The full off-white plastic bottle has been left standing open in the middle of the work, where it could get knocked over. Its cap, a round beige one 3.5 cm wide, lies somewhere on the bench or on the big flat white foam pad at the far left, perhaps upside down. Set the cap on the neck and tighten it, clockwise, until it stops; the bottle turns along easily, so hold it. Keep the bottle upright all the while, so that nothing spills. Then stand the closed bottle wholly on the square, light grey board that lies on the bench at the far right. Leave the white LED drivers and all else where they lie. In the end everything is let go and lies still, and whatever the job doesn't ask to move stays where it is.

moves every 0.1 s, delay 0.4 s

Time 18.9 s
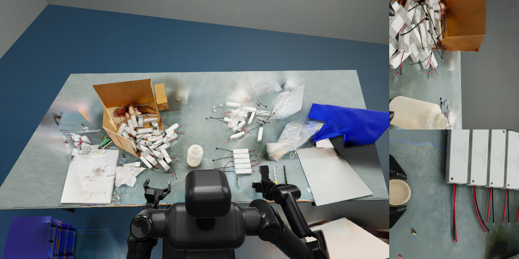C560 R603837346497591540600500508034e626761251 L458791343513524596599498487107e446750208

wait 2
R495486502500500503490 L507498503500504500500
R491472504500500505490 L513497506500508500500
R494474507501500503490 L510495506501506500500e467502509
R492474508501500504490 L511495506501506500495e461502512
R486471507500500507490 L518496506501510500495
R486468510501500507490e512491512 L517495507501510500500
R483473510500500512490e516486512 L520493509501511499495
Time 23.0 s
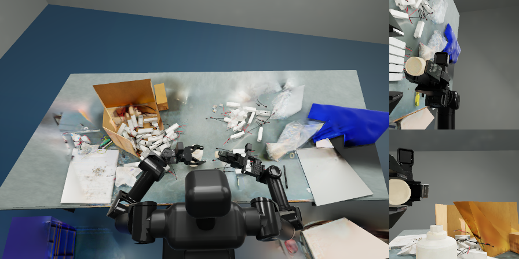C560 R536778371406487530486599498034e614778282 L521774369598517514514500401071e419780292

hold
hold
L507502500500501500492
L514503500500501500492
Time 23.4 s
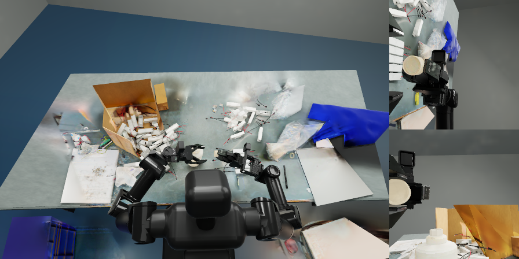C560 R535777372406485530483599498034e613779283 L522774370598517512513500401071e420780294

L520503500500500500488
L519503502500500500492
L516502501500500500495
L509501501
L507501500500500500494
L508501501500500500494
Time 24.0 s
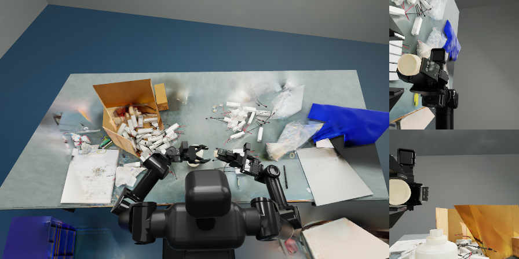C560 R535777372406484529483599498034e613779283 L527775370598517512512500401060e423782296

L508501502500500500495
L508501502
L507501502
L507501501
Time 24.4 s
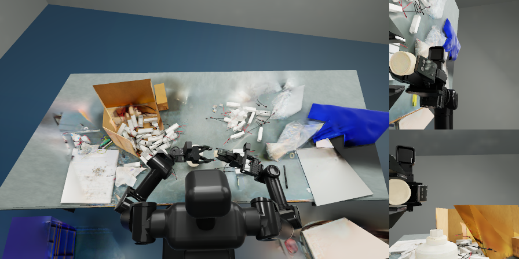C560 R535777372406484529483599498034e613779283 L531776371598518512512500401054e426782297

L506501501
L503501501500500500460
L501500501500500500460
L500500501500499500460
